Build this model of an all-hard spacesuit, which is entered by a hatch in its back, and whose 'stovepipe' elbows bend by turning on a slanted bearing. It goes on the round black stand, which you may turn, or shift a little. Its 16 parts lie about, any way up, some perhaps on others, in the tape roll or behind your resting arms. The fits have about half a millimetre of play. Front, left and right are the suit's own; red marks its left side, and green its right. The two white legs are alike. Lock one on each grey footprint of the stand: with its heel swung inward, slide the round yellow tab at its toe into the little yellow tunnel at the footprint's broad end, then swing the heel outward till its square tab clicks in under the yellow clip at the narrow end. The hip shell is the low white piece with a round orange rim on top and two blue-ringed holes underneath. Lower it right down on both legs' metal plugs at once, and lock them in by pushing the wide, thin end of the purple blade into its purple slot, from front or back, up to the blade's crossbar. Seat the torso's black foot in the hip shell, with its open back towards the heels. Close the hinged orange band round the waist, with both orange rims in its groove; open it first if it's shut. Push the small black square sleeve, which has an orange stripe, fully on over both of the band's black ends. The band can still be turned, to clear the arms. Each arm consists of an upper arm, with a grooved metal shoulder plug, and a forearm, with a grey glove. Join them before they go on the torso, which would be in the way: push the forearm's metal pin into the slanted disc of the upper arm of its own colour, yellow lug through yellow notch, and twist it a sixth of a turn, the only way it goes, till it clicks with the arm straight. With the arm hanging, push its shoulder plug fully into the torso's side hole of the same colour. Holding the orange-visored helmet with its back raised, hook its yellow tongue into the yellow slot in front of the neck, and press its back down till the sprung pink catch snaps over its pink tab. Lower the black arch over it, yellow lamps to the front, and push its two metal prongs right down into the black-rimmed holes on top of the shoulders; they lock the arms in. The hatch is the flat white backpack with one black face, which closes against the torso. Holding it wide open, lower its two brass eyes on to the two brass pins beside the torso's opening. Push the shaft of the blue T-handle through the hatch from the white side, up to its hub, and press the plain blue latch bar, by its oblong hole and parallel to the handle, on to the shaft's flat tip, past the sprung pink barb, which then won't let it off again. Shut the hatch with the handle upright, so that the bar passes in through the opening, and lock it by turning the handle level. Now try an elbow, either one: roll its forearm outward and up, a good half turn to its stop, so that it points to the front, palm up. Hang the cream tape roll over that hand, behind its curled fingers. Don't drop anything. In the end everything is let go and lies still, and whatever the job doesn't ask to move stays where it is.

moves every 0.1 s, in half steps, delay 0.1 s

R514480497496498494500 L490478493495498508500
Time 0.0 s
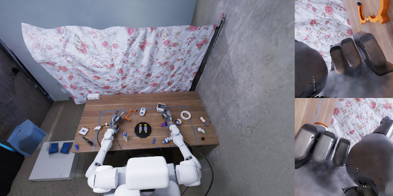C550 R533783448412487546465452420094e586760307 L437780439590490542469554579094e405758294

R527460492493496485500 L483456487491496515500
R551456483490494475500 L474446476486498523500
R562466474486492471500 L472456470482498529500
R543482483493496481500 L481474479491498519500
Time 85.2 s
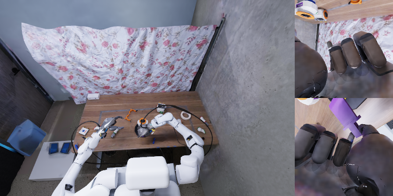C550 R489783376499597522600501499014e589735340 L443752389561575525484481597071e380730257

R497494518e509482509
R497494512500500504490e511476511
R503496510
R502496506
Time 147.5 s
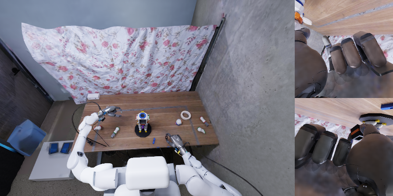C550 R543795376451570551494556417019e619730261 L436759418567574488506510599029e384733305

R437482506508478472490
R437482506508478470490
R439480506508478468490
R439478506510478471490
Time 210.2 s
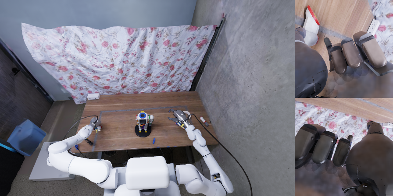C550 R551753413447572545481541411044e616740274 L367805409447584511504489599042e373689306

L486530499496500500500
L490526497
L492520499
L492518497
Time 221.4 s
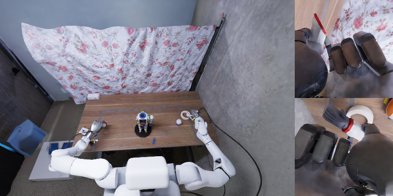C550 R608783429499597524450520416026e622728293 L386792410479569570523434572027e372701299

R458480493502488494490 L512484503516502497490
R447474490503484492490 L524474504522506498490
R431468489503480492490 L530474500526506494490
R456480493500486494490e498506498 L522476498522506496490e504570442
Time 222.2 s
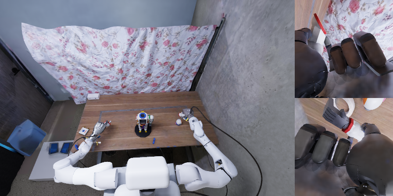C550 R587774425502596526472526408026e623726292 L398789411489556582526422556027e374720288

R456476495502488494490 L513468457534494500490e544612389
R444472492502484494490e496508506 L508468446536490502490e554610383
R432466491503480492490e495512508 L512470443536490502490e570616382
R454476497502486496490 L493476457526488502490e556582414
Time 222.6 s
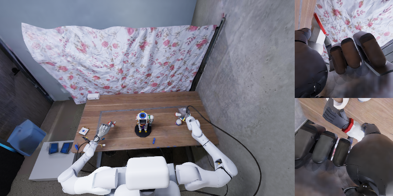C550 R577769424504596527483528405026e623725294 L410786404492539592529413540027e381735276

R454474499504486496490 L494478468520486503490
R444472494502484494490 L526476474519492509490
R430466491503480492490 L556480468519498509490
R454476497504488494490e493514512 L539486481512498505490
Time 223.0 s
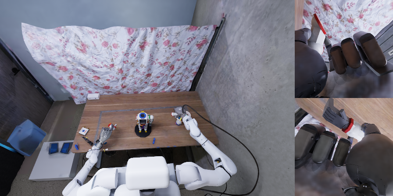C550 R566764422504596529494529405026e622725296 L413783397484527595533411531027e387744265

R456476497504488496490e489520513 L539490483509496509490
R440474492500484496490 L549486481513496517490
R430464491502480494490 L562488474513498517490
R454472497504488496490 L539488485509498511490
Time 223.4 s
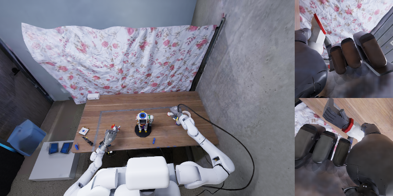C550 R556760421504595531505531405025e621726300 L423783393480519596542413526027e389746262

R456474497504488494490e491510521 L535486492507498511490
R444472494503484492490e488510529 L540482495509496519490
R426464493502480494490 L551480491509498521490
R454472499504486496490 L530484496507498511490
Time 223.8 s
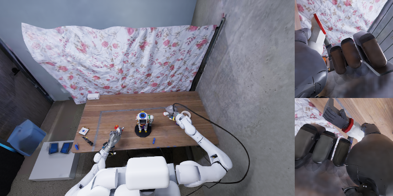C550 R546755419506594532516531406025e620727305 L432782391477512596553418523027e390746260

R454472497504486496490 L526476504507500511490
R442472494502484494490 L532466508507500519490
R428464493504480494490 L537454511509500521490
R452472497504488496490 L523464510507500513490
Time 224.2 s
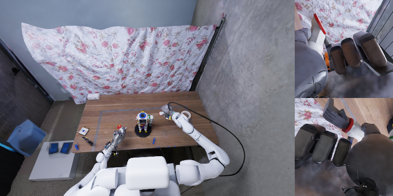C550 R535751418505594534527532409025e618727311 L438779391475506597562425521027e388744260

R454472497502488496490 L517454515505500512490
R442470494502484494490 L519438521507500519490
R430462493505480492490 L524420524509502521490
R454474497504486496490 L517444515507502513490
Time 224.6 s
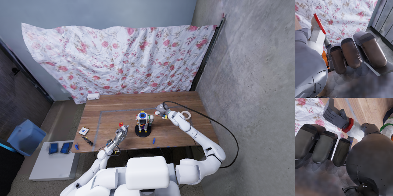C550 R525746416506593536538531413025e614728318 L442771394475502597571433520027e384740262

R452472497504486496490 L513440515507502511490
R444472494503484492490 L513432519507500517490
R430464493503480492490 L517414521509502519490
R454472499502486496490 L513438513507504511490
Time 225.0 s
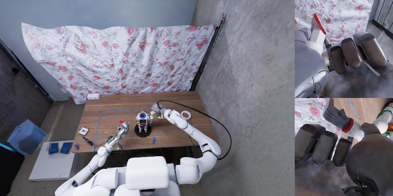C550 R514741414506592538549531418025e609728326 L445760397475497597578440518027e380732264

R454472499504486496490 L515440511507504513490
R446472496504484494490 L517434511505502520490
R430466493503480492490 L523414512508504523490
R454474499502486496490 L518438505507504515490e499492492
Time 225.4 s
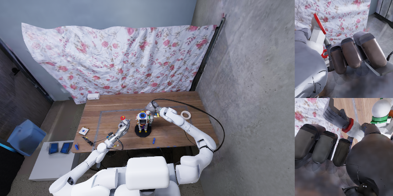C550 R502736413504591540560530426025e603725336 L449749399478491597586451515027e376724267

R454472499504486496490e479474537 L518452499507504515490e505510478
R446472496503484492490e473466544 L518452497507500517490
R432466491503478490490 L524438496511502521490
R456474497504486494490 L520456495507504515490e503504488
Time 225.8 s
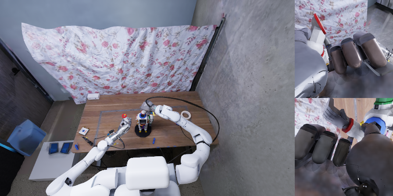C550 R492731411504591541569528433025e597722343 L452743398480487597591461513027e375722265

R456474499504486496490 L508474499504502504490e511528481
R444474496503482492490 L498482504
R432468493503480492490e457450547 L500480506
R454474497502486494490e478456531 L502482504
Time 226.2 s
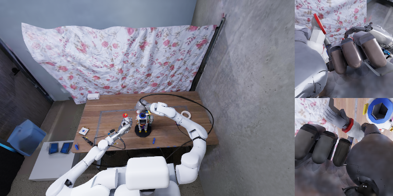C550 R482727409502590543577526442025e590717350 L453741397481486597592463512027e376724264

R456478499505486492490 L502486502e511522491
R442476496505482492490 L500490502e511524489
R430472491503478492490 L498490502
R456478497502486494490 L500494502
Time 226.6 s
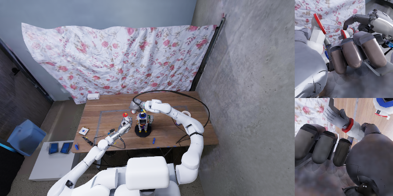C550 R471723408501589545585523453025e583709356 L453740398481485597592463512027e377726263

R460484499504488494490e475460518
R456490497502486494490e473458518
R456492495502486494490
R466492500502490494490
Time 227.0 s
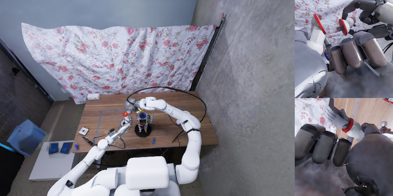C550 R463720407500589546590521461025e577703360 L453740398481485597592463512027e377726263

R478494501502494496490 Le506512494
R484500501502496498490 Le506512494
R486508501500496498490
R486512499500496498490
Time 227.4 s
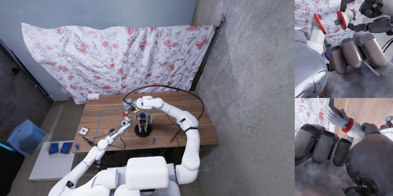C550 R459721407500588547592519465025e573701361 L453740398481485597592463512027e377727262

R488508501500496498490
R488508499
R488508501500496498490
R488508499
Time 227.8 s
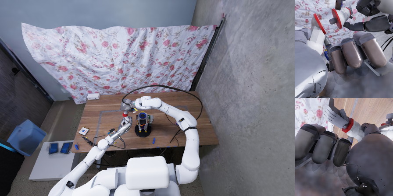C550 R456723406499588547593518468025e571701362 L453740398482485597592463512027e377727262

R494504502
hold
hold
R500498504
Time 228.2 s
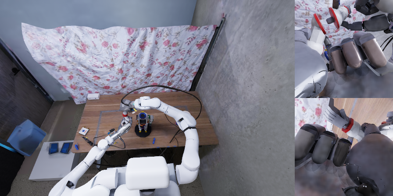C550 R455723406499588547593518468025e570701362 L453740398482485597592463512027e378728262

hold
hold
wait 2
R500504502
R500508504500498498490
